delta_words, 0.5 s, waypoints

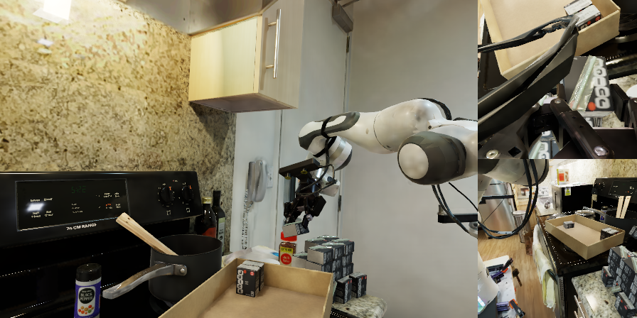R 180 186 847, -36 67 -65, -67 30 68, 49. Camera 325, 0 0 100, 100 -5 0

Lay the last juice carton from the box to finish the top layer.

R right 15 down 34 near 4 tipaway 0 close 12
